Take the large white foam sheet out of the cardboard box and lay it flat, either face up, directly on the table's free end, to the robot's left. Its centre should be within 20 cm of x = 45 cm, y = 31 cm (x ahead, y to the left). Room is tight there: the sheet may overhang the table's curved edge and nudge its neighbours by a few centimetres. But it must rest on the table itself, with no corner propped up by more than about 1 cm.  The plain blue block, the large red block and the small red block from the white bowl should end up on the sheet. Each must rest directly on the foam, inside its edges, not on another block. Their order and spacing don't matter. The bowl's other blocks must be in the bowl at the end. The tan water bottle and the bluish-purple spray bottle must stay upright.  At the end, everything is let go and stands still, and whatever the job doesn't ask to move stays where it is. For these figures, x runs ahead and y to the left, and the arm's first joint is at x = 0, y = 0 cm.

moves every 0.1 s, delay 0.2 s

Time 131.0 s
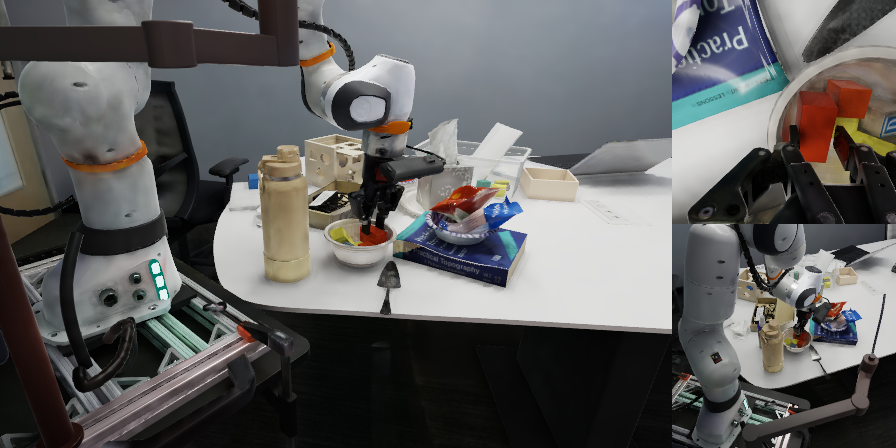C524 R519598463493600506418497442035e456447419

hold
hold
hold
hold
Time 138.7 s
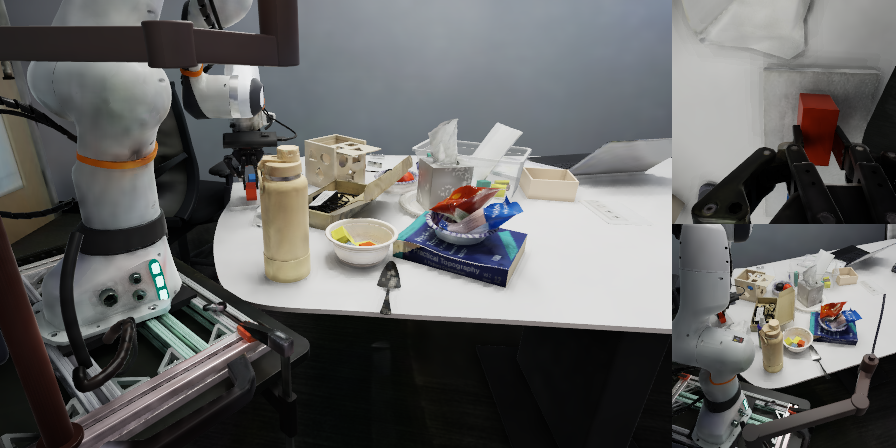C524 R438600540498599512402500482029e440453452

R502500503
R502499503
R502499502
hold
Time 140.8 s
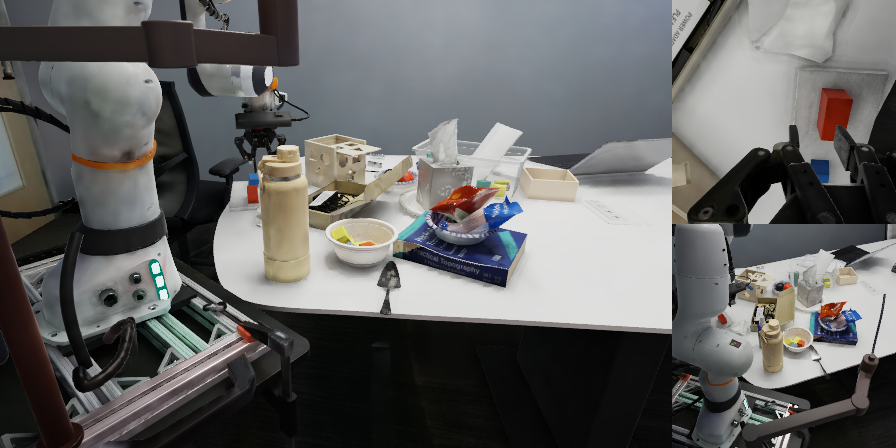C524 R452585535499599513402502479036e438445440

R528483459497492499500
R523485465497493499500
R523484464497493498500
R523484463497493498500
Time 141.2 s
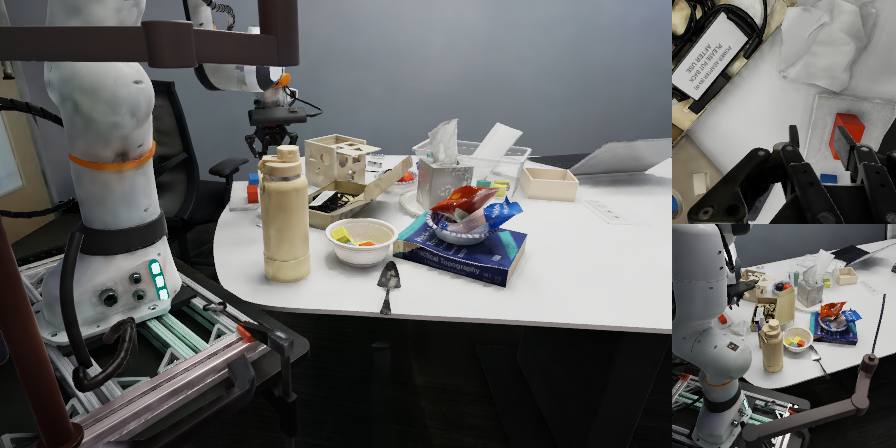C524 R460582528500599512403503475036e436442435

R526482460497492499500
R521485465497493499500
R522485465497493499500
R523485464497493499500
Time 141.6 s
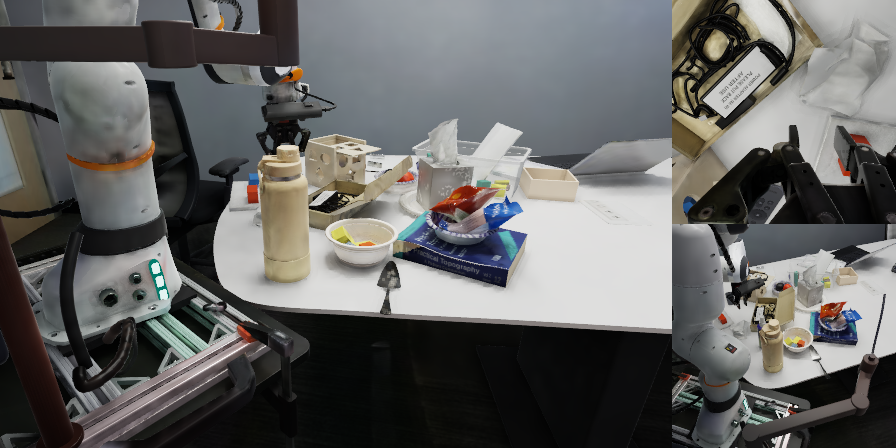C524 R469579521501599511405504470036e433440430

R527484461497492499500
R522486466497494499500
R522486464498494499500
R522487462498493499500
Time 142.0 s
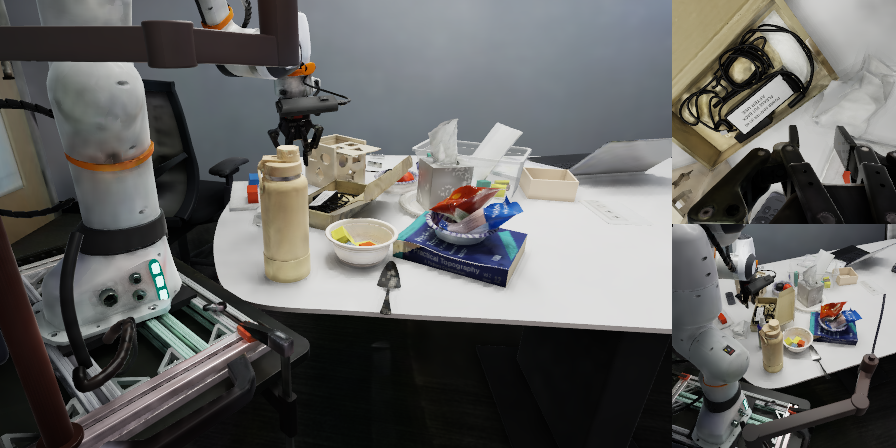C524 R477575513502599510407506465036e431438426

R525487459498492499500
R519489465498494500500
R519490463498494500500
R519491461498494500500
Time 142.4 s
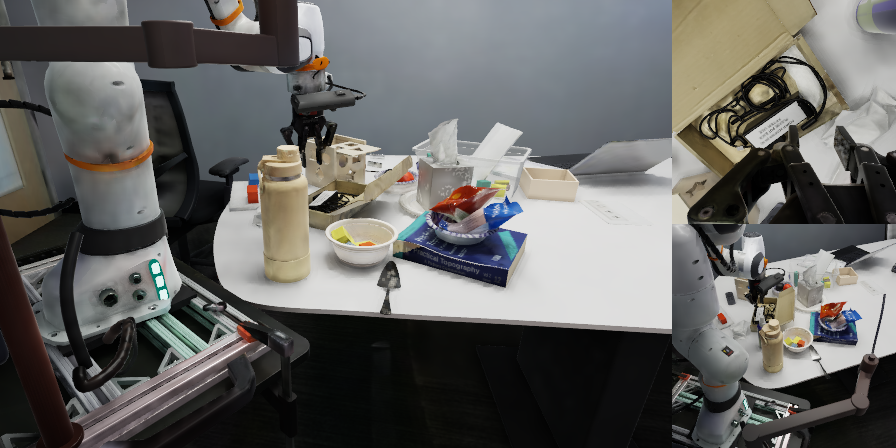C524 R486572505504599509408507461036e428437423

R521492456498493500500
R515493463498494500500
R514495461498494501500
R513497459498494501500
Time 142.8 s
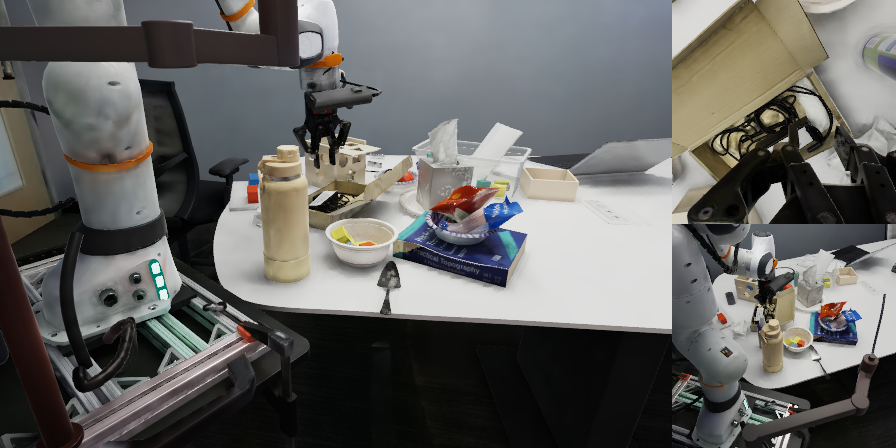C524 R495571496505600508410508457036e427436421

R515498454499494501500
R510498461499496501500
R509500460499496501500
R508503458499496501500
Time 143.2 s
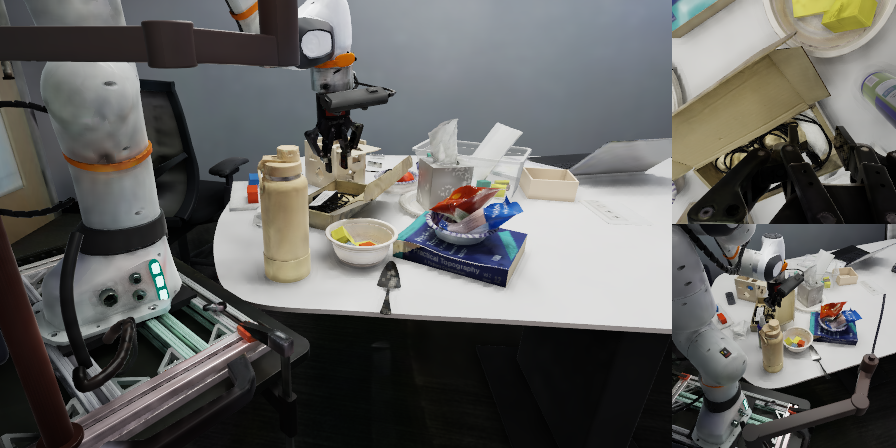C524 R501571486505600507412508454036e427436419

R509505454500495500500
R506504462500496500500
R506505461501496500500
R506506460501496500500
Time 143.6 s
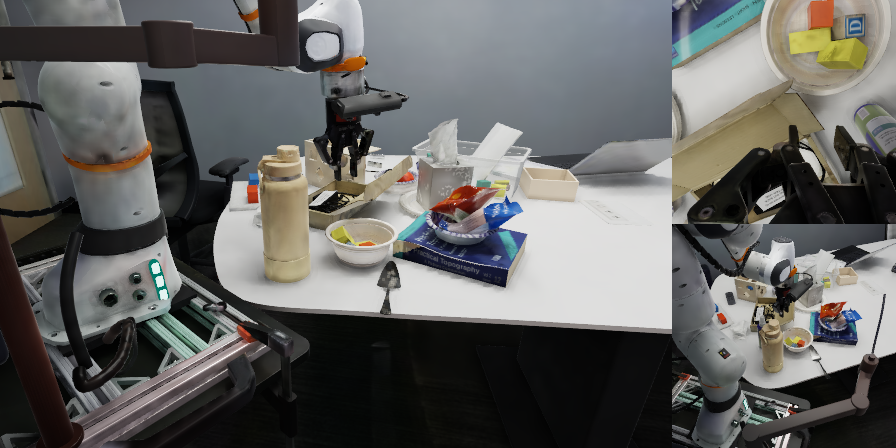C524 R506572475505600506413507452036e427436417

R508508455501496500500
R506506463501497499500
R507510464501497499500
R507514465501497499500
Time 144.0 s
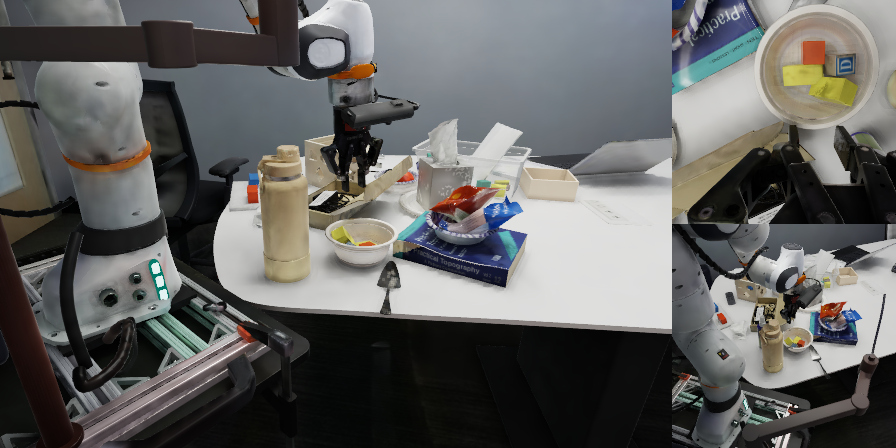C524 R510575464505600506413507450036e428436415

R508518464501496500500
R507517470501497500500
R506521479501497501500
R505522488
